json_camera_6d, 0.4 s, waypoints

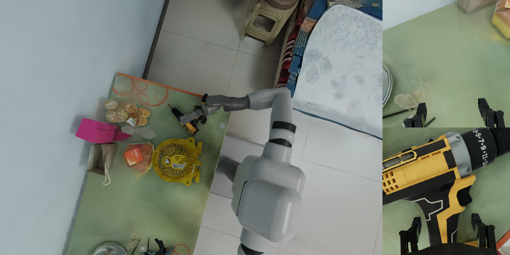R 42 -68 1369, -22 12 97, -46 -89 1, 72. L -193 584 1171, -65 -45 60, 62 -78 8, 72. Camera 1396, 0 -6 -100
{"right": {"position": [0.042, -0.068, 1.369], "rotation": [-0.862, 0.442, -0.248, -0.459, -0.889, 0.010], "gripper": 0.072}, "left": {"position": [-0.193, 0.584, 1.171], "rotation": [-0.436, -0.427, -0.792, 0.618, -0.782, 0.082], "gripper": 0.072}}

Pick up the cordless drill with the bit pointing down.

{"right": {"position": [0.041, -0.067, 1.372], "rotation": [-0.863, 0.441, -0.247, -0.458, -0.889, 0.012], "gripper": 0.018}, "left": {"position": [-0.193, 0.584, 1.171], "rotation": [-0.436, -0.428, -0.792, 0.618, -0.782, 0.082], "gripper": 0.072}}
